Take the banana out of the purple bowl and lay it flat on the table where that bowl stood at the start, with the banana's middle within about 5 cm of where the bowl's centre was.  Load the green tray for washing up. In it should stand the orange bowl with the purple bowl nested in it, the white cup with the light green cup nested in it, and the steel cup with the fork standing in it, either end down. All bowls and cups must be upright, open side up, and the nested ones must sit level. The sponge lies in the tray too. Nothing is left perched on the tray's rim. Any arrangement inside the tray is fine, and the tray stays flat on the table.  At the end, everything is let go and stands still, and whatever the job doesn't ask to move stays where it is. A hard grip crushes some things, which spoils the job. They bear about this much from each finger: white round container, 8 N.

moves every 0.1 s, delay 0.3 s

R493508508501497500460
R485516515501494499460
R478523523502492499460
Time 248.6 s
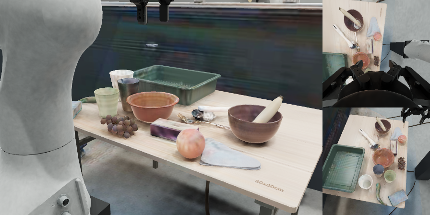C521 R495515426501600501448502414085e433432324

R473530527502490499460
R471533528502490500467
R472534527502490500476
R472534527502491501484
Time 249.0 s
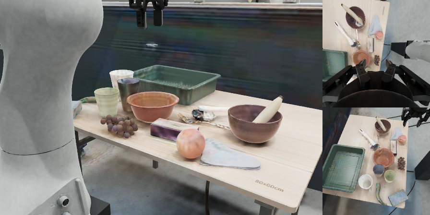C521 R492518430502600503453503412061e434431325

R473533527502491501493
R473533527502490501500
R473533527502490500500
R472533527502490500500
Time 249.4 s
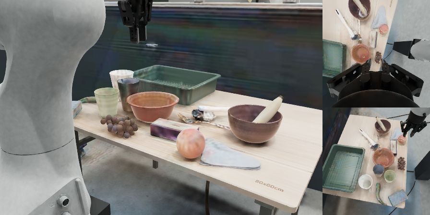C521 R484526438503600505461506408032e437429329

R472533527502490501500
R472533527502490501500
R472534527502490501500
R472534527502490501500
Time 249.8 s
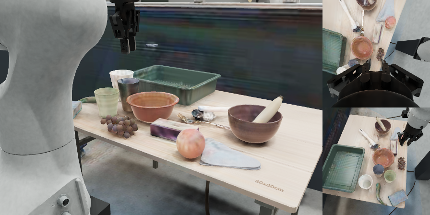C521 R478532444504600507469508405032e440427334

R472534527502489501500
R472534527502489502500
R473533528502490502500
R480525521501493502500
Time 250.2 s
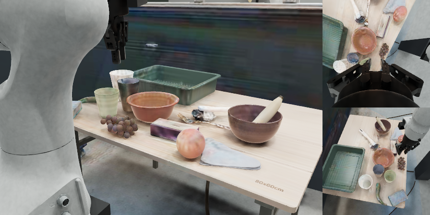C521 R470540452504599509478510403032e444425343

R482523521501493502500
R484521520501493501500
R484521520501493501500
R487517516501495501500
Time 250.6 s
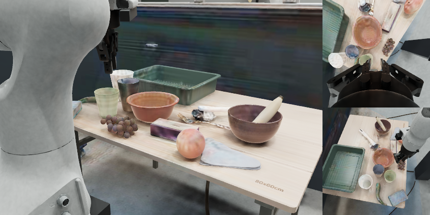C521 R463548458503599512487512402032e446424353

R490518513501495501500
R493517511501495501500
R494516509501495501500
R494516508501496501500
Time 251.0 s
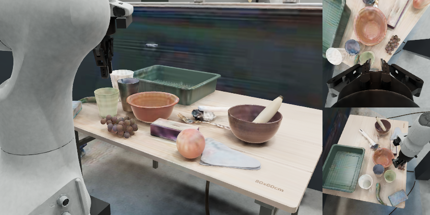C521 R459553462502599513492513401032e448424360

R494515508500496501500
R494514508500496500500
R494514508501496500500
R495512507501496500500
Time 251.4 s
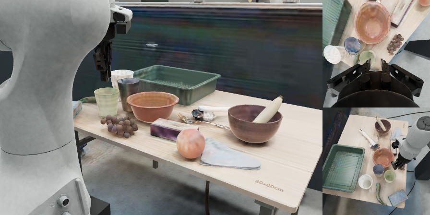C521 R458557464501599514495514401032e449424364

R497510505500497500500
R498508504
R498505504
R498505504
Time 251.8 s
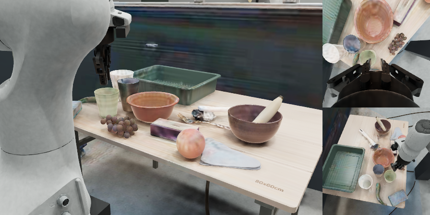C521 R457559465500599514497514401032e450424367

R498504504
R498504503
R499504502
R499502501
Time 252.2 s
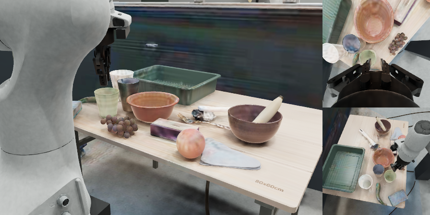C521 R457560465500599514497514401032e450425368

hold
hold
hold
hold
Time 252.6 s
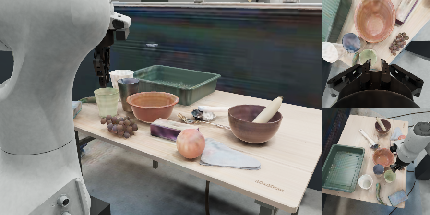C521 R456561466500599514499514401032e450425370

R500509500
R499516500
R498521500
R498523499
R499521499
R500518500
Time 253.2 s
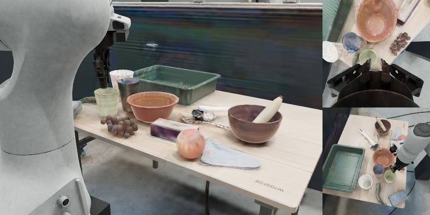C521 R456562467500599514500514401032e451425372

R500514500
R501510501
R502509501
R503509502
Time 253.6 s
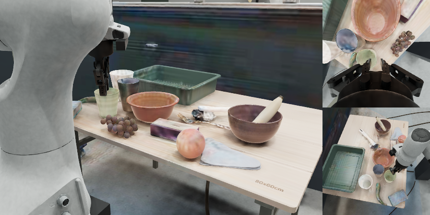C521 R455568467500599514502514401032e452427377

R503510502
R503508502
R504506501500503500500
R504503501500503500500
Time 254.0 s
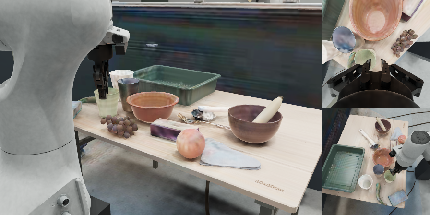C521 R455570467500599514502514401032e453427379

R505502501500503500500
R505501501500503500500
R505501500500503500500
R504501500
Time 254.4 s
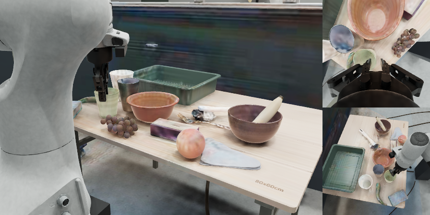C521 R454572467500599514502514401032e453428381

R503501500
hold
hold
hold
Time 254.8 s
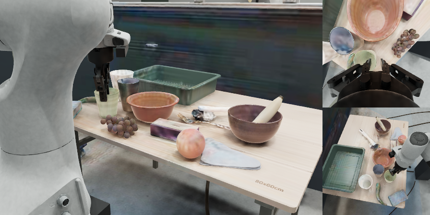C521 R455572467500599514500514401032e453428382

hold
hold
R499500500500500500468
R499500500500500500468
R499500500500500500471
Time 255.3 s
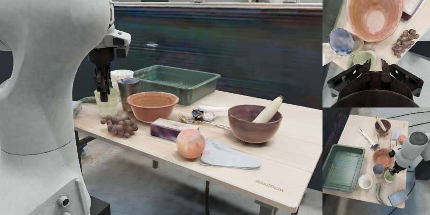C521 R456573467500599514499514401032e454428382

R499500500500500500479
R499500500500500500488
R499500499500500500495
hold
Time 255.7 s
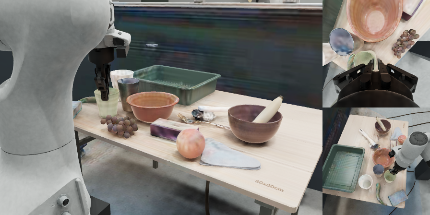C521 R456573467500599514499514401008e454428382

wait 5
R496491497
R493482495
R490473493
R490465491
R491460490
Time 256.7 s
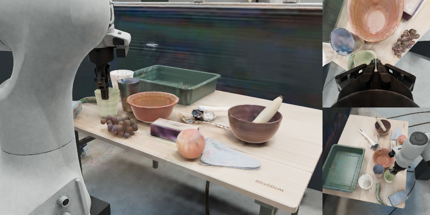C521 R455572468500599514499514401004e453428381

R492457489
R493445491
R494433492
R498430504500499501494
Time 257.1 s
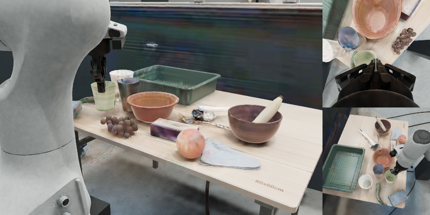C521 R453566468501599515499515401004e451426375

R502431516500498501494
R504447526500498502494
R507464532499498503494
R509481536498498503494
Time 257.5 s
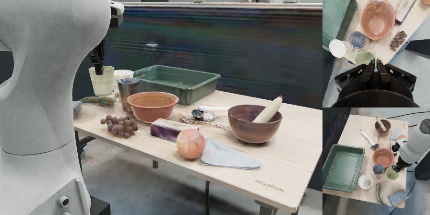C521 R453550469502599515498515401006e448424363

R511492539497498503500
R512500543497498503500
R514503545497497502500
R515503546497497501496
